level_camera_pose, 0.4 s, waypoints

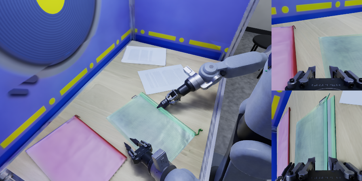R 114 657 524, -80 50 -33, 39 85 36, 28. L -38 671 347, -57 41 71, 78 0 63, 30. Camera 685, -1 72 70, 100 1 0
R528664381420550467539585536028 L491668337443541571578500563030

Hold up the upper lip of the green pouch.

R526654378414537464529592527011 L491669336443542570578500563030
